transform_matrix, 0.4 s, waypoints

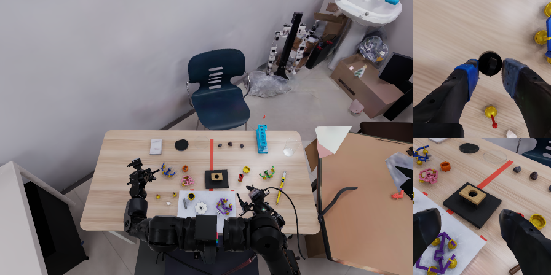R 233 -129 200, 77 57 -28, 61 -79 4, 47. L 341 345 87, 39 8 -92, 41 -90 10, 20. Camera -139 9 1249, 53 2 -85, 1 -100 -2
right matrix: 0.201 0.608 0.768 0.233 0.203 -0.793 0.575 -0.129 0.958 0.041 -0.283 0.200; gripper: 0.047
left matrix: 0.820 0.414 0.394 0.341 0.419 -0.905 0.079 0.345 0.389 0.100 -0.916 0.087; gripper: 0.020

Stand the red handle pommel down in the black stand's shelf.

right matrix: 0.305 0.586 0.751 0.278 0.241 -0.810 0.534 -0.149 0.921 0.018 -0.389 0.150; gripper: 0.046
left matrix: 0.783 0.374 0.498 0.320 0.426 -0.905 0.010 0.376 0.454 0.204 -0.867 0.115; gripper: 0.000
